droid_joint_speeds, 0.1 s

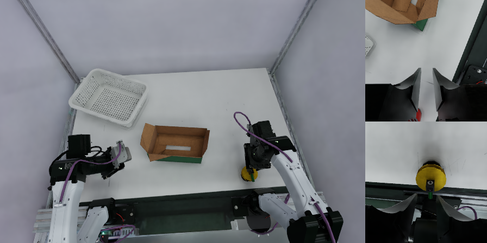R joints 5 59 48 -69 1 6, 142 -295 106, 15 0 -99, -1 -100 -1, 38. L joints 3 48 54 -73 40 68, 164 231 183, 31 -63 -71, -94 -33 -12, 25. Camera -85 13 959, 48 -3 -88, -6 -100 0

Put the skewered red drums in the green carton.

[-0.02, -0.02, -0.01, 0.01, -0.01, 0.01, 0.58, 0.96, 0.23, 0.05, -0.52, -0.12, 0.85, 0.72]
